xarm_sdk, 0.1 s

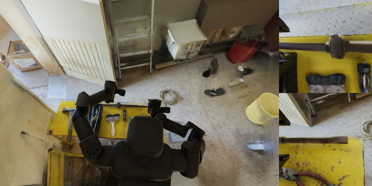R 480 -47 129, 49 26 -83, -86 0 -51, 51. L 534 324 128, -3 23 -97, -100 -1 3, 51. Camera -122 15 1332, 53 2 -85, 6 -100 1
right.set_servo_cartesian([479.6, -46.6, 129.4, -148.2, 12.9, -82.0])
right.set_gripper_position(414)
left.set_servo_cartesian([534.2, 324.5, 128.3, 178.4, 13.2, -89.9])
left.set_gripper_position(413)

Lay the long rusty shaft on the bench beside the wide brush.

finish()
